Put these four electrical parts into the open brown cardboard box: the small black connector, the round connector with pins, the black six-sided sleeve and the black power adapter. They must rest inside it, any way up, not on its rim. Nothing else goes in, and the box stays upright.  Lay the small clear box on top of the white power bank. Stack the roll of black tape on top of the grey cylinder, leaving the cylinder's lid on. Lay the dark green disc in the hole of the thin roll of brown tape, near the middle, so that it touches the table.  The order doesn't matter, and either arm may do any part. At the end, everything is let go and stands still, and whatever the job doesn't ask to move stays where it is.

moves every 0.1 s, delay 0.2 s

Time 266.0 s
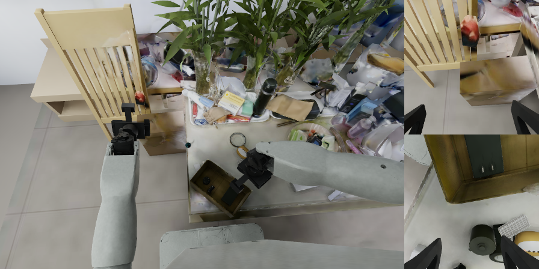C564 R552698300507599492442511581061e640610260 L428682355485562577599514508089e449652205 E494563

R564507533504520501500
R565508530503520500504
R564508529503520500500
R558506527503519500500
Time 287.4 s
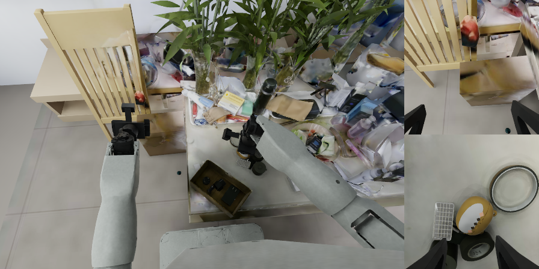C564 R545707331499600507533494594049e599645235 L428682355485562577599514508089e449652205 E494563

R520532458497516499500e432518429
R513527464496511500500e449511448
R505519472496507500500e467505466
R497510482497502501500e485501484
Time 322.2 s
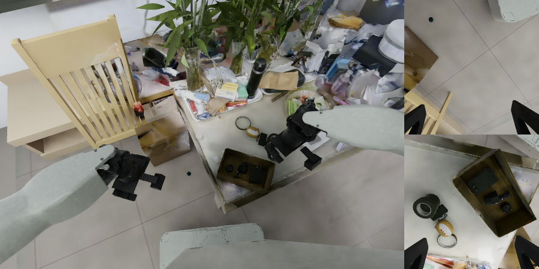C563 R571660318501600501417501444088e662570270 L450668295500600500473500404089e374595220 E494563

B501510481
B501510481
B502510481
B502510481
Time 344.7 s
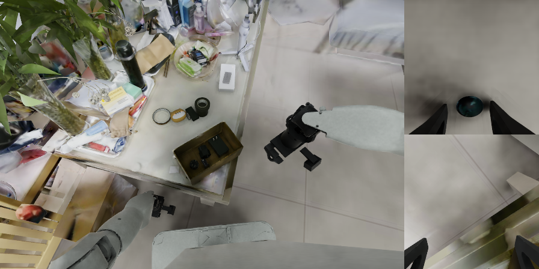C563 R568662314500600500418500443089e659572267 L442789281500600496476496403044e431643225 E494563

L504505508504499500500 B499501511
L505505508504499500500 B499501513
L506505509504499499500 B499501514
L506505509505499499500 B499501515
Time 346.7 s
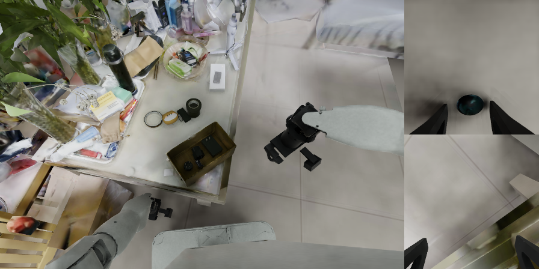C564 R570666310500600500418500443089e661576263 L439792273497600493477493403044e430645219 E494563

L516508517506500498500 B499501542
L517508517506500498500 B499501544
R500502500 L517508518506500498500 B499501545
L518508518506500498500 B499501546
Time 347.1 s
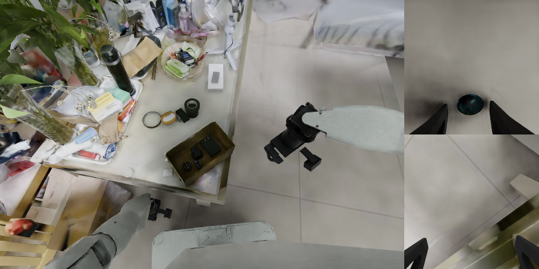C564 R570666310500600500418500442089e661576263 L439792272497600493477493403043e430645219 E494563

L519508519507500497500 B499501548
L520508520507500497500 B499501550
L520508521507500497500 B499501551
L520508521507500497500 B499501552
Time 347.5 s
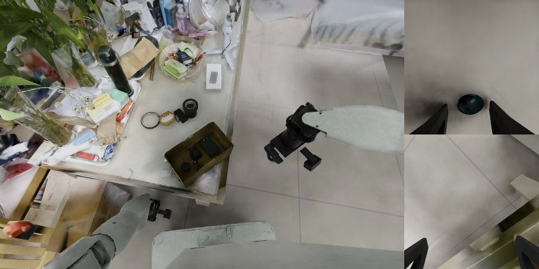C564 R569666310500600500418500442089e661576263 L438792271496600492477492403043e429645219 E494563

L520508521507500497500 B499501552
L520504521507500497500 B499501552
L520499521507500497500 B499501552
L520496521507500497500 B499501552
R500502500 L520493521507500497500 B499501552
L513495510 B499501552
L497500501 B499501552
L490502498500498502500 B499501546
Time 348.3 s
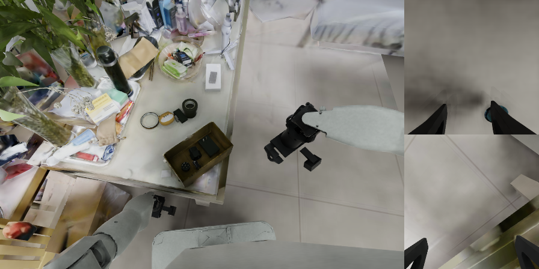C564 R569662313501600500419501441089e660572270 L447785281502600501476501403045e430642218 E494563

R499502500 L490504494499498502500 B499501536
L490504495499498502500 B499501521
L493502498500498502500 B499501508
L497501500
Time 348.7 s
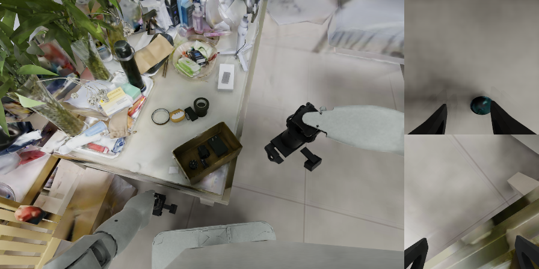C563 R566662315500600500419500441089e659572268 L443786281501600499477500403045e427642223 E494563

R502501500 L498501501
R501501500 L499501502
R501502500 L499501502
R500502500 L499502501
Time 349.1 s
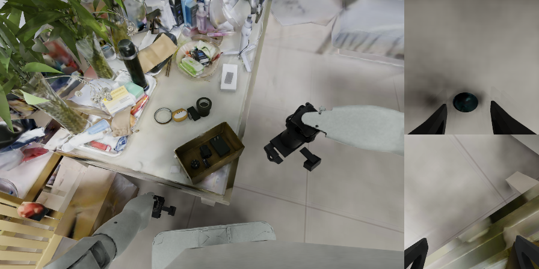C563 R568662314500600500418500442089e659572268 L443787281500600499476499403045e427642222 E494563

L499502500
L500502499
hold
L500502499
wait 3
L500505501500500500495
L500508502500500500495
L502509501500500500495
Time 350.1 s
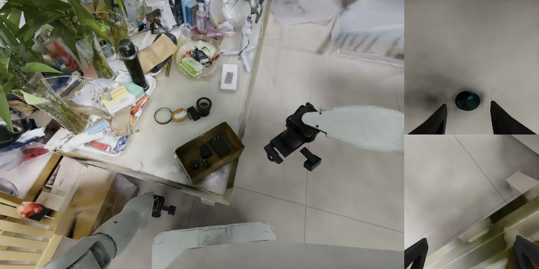C563 R568662314500600500418500442089e659572268 L442787281500600500477499403043e428642223 E494563

L507507502500501499495
L509506501500501498495
L507505501
L505504500
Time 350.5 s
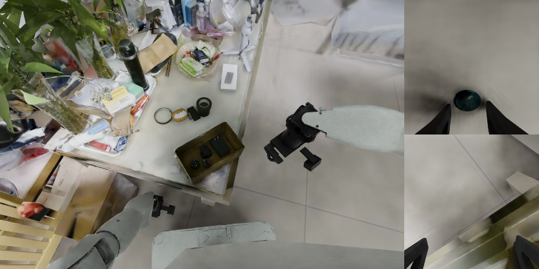C563 R568662314500600500418500442089e659572268 L441789282498600500478500402035e430642224 E494563

L506503499
L505503499500501499495
L505503499500501499495
L505503499500501499495
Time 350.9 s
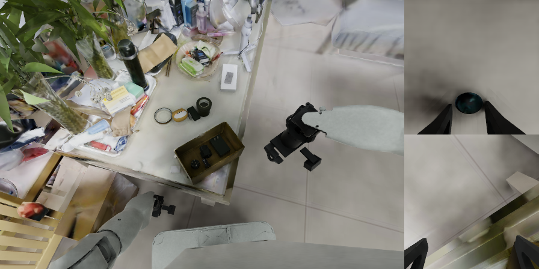C563 R568662314500600500418500442089e659572268 L441789282499600500478500402032e431643225 E494563

L504503499499501499495
L504502499499501499495
L504502500500501499495
L502502501500501499495
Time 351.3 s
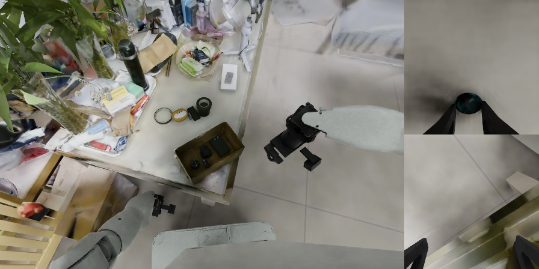C563 R568662314500600500418500442089e659572268 L442789283499600500478499402027e431643225 E494563

L499502500500500500495
L500501499500500500509
L499500499
L497499499
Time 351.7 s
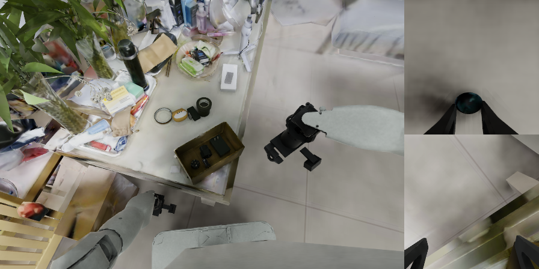C563 R568662314500600500418500442089e659572268 L443789283500600500477500403026e431643226 E494563

L497499499
L495500499
L494501499
L496501500
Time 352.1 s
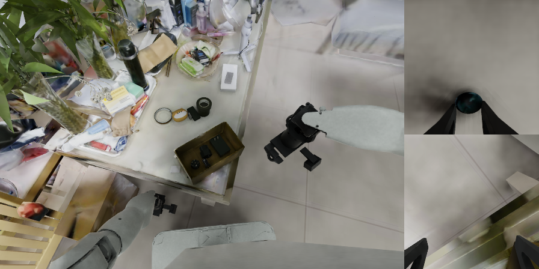C563 R568662314500600500418500442089e659572268 L444788283501600500477500403026e431643225 E494563

L497501500
L497501500
L496501500
L497502500
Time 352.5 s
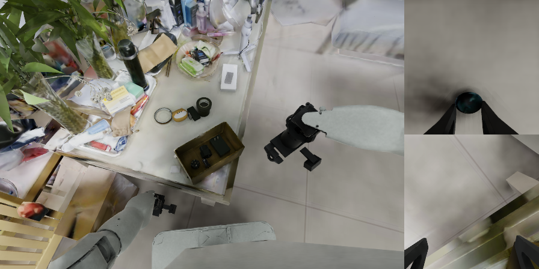C563 R568662314500600500418500442089e659572268 L443788283501600500477500403026e430642225 E494563

L499502500
hold
L501501501
hold
hold
hold
L501502500
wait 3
L487502501
L475501501
L470501500
L466501500
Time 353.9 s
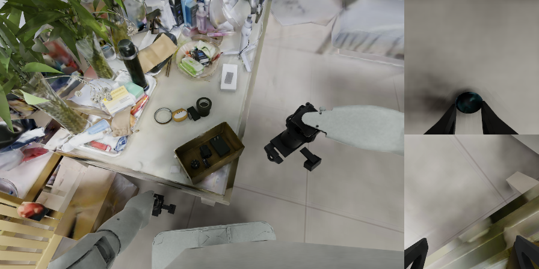C563 R568662314500600500418500442089e659572268 L441788283500600500477500403026e429642225 E494563

L473501501
L483500503
L494501503502501504500
L500502501503501510500
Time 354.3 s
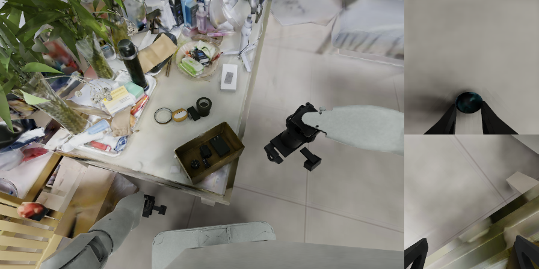C563 R568662314500600500418500442089e659572268 L429788282498600499477499403026e427641225 E494563

L502502501504500516500
L508502501504500517500
L512503498504501517500
L513504498504501516495
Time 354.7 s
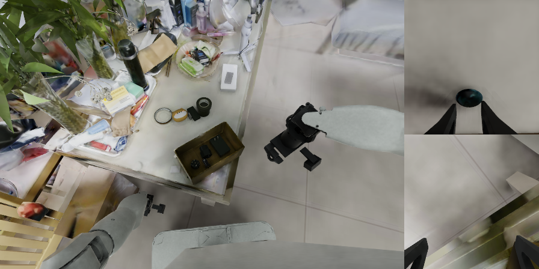C563 R568662314500600500418500442089e659572268 L425787284477597505478500402026e429642225 E494563

L510503498503501515495
L500500500500500500495
L500500500500500500495
L489500499500500503495
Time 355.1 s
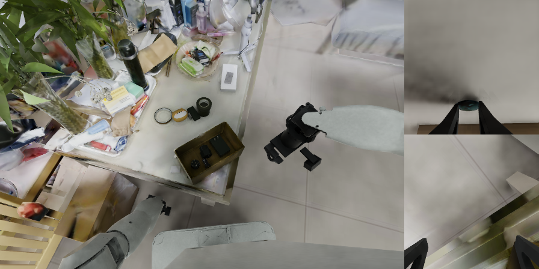C563 R568662314500600500418500442089e659572268 L431788282462592509477500403019e435644225 E494563

L493501500500500504495
L503502500500500500495
L505502501500500499495
L504502501500501499495
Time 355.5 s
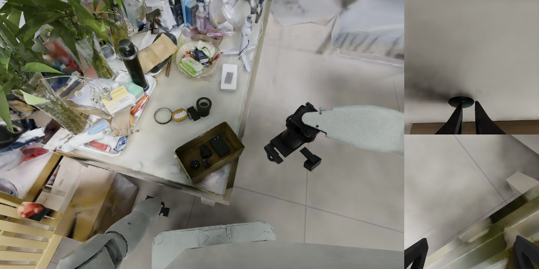C563 R568662314500600500418500442089e659572268 L427787282459591508478499402009e434644225 E494563

L503502501500501499495
L502502501
L502502500
L500502500
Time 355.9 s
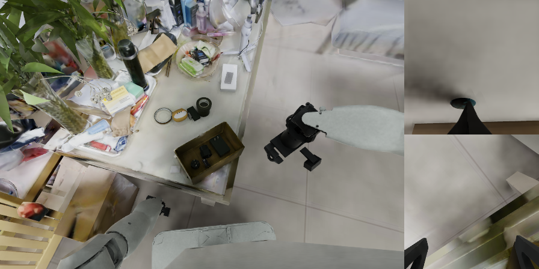C563 R568662314500600500418500442089e659572268 L427787282460591508478499403000e434644225 E494563

L501502500
L500502500
L500502500
L500496500499500496515
L499490501498500491515
L494492502496500483524
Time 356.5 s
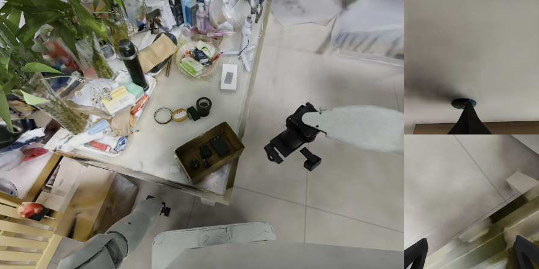C563 R568662314500600500418500442089e659572268 L431786283465593508477500403009e430643224 E494563

L486496502495500479515
L484499500495500482515
L489500501496500485508
L497503502498499489507
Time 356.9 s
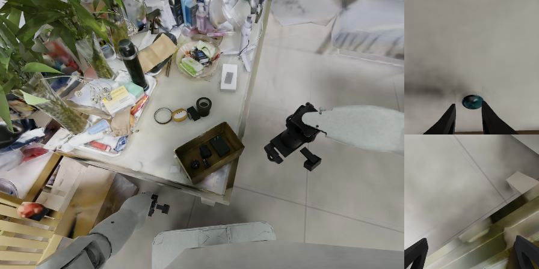C563 R568662314500600500418501442089e659572268 L428784283488599502476499403031e423640223 E494563

L499504504499499493500
L500507503499500496500
L501510502
L504508502
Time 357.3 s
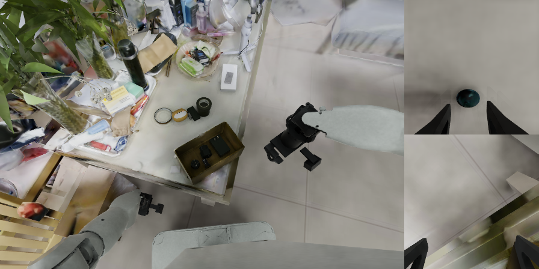C563 R568662314500600500418501442089e659572268 L426785283499600499476499403037e422639224 E494563

L505504502
L502502501
L501502501
hold
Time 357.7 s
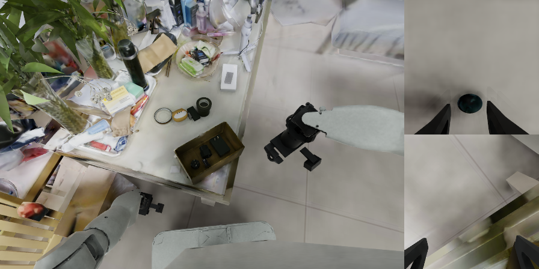C563 R568662314500600500418501442089e659572268 L427787284500600499477499403037e425640226 E494563

hold
hold
L501502500
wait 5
L499504500500500501496
L498506499
L499506500
L500506500
L501505501
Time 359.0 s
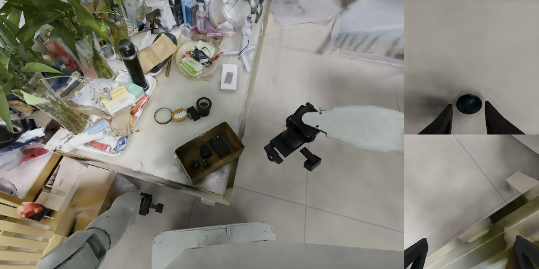C563 R568662314500600500418501442089e659572268 L427788284500600499477499403034e426641227 E494563

L501504501
L501503500
L500502500
L499502500500500500495
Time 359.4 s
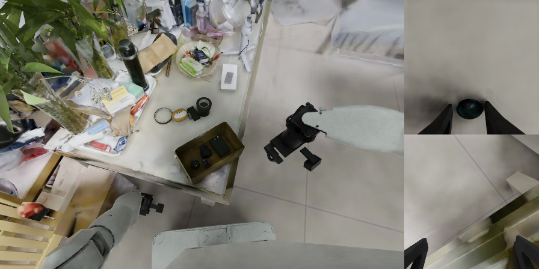C563 R568662314500600500418501442089e659572268 L427789284500600499477499403034e428641228 E494563

L499502500500500500495
L499502499500500500495
L499502499500500500495
L499501500500500500495
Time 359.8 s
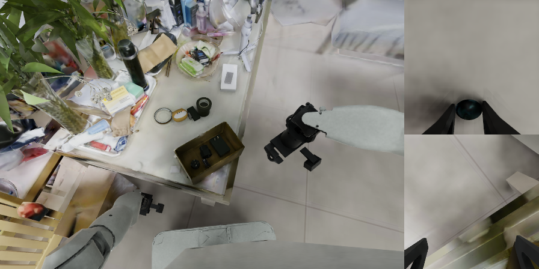C563 R568662314500600500418501442089e659572268 L427789284500600499477499403027e428641228 E494563

L499501500500500500495
L499502500500500501509
L499502499
L499499500
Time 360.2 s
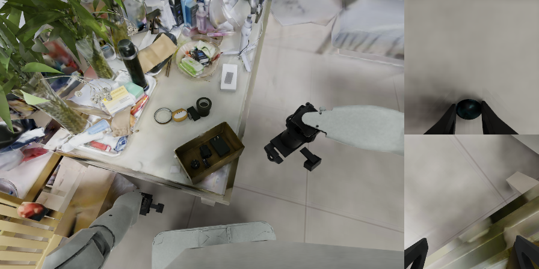C563 R568662314500600500418501442089e659572268 L427789284500600499477499403026e428641228 E494563

L499498500
L491495501502500505500
L482493500503499511495
L476496497503500516495
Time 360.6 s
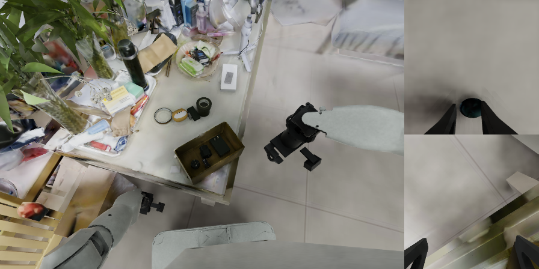C563 R568662314500600500418501442089e659572268 L428787286498600501476501403026e426641227 E494563

L474500496504501519495
L478501498505502519495
L483502499505501517495
L490503501504501514495
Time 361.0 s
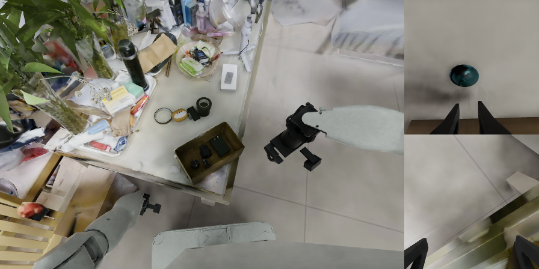C563 R568662314500600500418501442089e659572268 L417785285474596507474500403017e424640225 E494563

L493502501503500511495
L494502501502500508495
L493501501502500507495
L494500502502500506495
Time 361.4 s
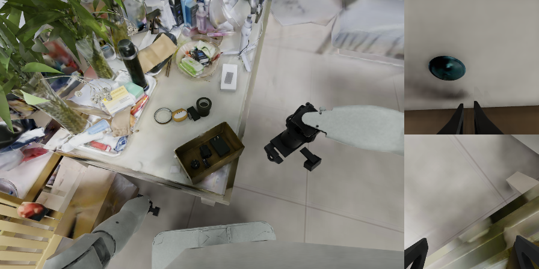C563 R568662314500600500418501442089e659572268 L413786284459591511472499404006e428642225 E494563

L496501503502500504500
L498501503502500503500
L499500502
hold
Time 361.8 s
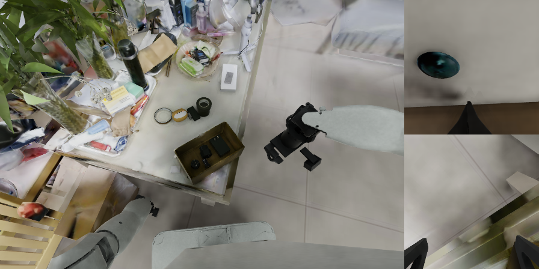C563 R568662314500600500418501442089e659572268 L412786284456589512472499404000e430642226 E494563

hold
L498501501
L498501501
hold
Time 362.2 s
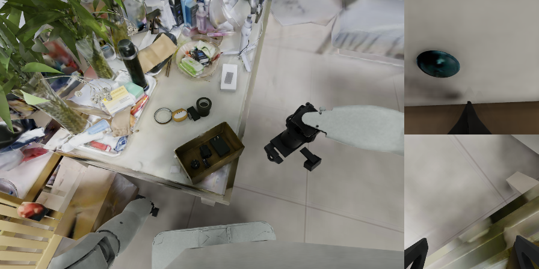C563 R568662314500600500418501442089e659572268 L412786284455588513472499404000e430642226 E494563

hold
hold
hold
hold
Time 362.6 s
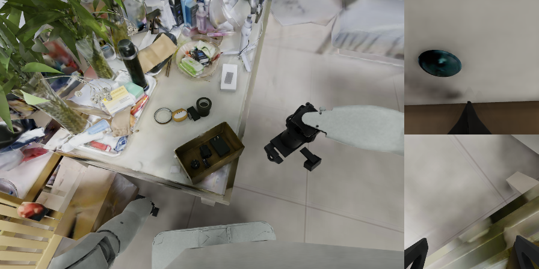C563 R568662314500600500418501442089e659572268 L412786284455588513472500404000e429642225 E494563

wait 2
L506501500498500495508
L512500500497500489508
L519499499495500482518
L517498497493499480514
L515497497493500481517
L517497498494500481511
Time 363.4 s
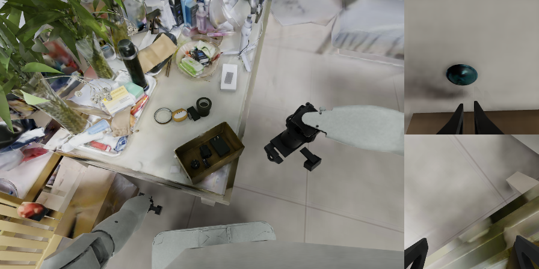C563 R568662314500600500418501442089e659572268 L420785286473596508473500404017e425641225 E494563

L516499498495500484512
L512499498496501488507
L508503497497501492506
L505506498498500494500
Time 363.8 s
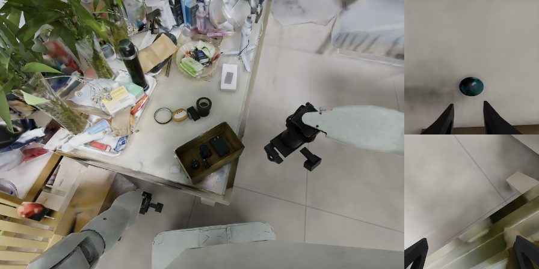C563 R568662314500600500418501442089e659572268 L426784285494600502472500404033e421639225 E494563

L502509499498500496500
L505511499
L507507503
L508503503
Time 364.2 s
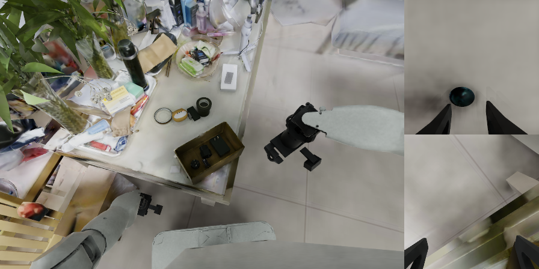C563 R568662314500600500418501442089e659572268 L426787284497600499473498404036e424640226 E494563

L504502500
L502502498
L502501498
L502501499
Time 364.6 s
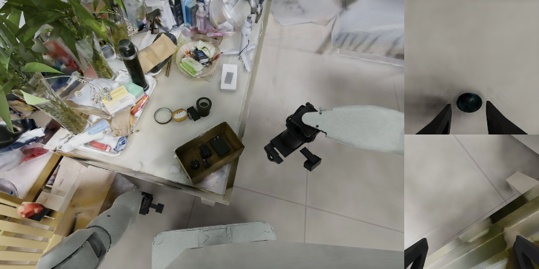C563 R568662314500600500418501442089e659572268 L427787284499600499473499404036e425640227 E494563

hold
hold
hold
hold
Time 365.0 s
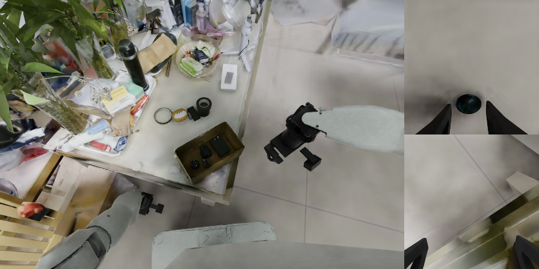C563 R568662314500600500418501442089e659572268 L427787284499600499472499404035e426640228 E494563

L499502500
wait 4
L500505500500500500495
L501508500501500500495
L501508501
L505506501
L506504501
L504503501
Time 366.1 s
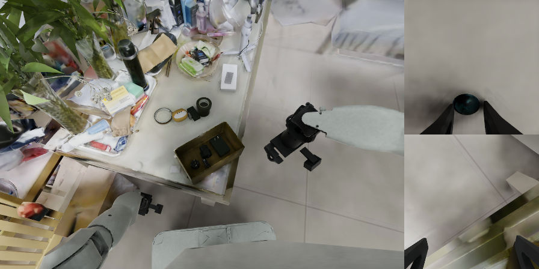C563 R568662314500600500418501442089e659572268 L426789284499600500473499404031e427641229 E494563

L503503500500500500495
L503503500500500500495
L503503500500500500495
L502502501500500500495
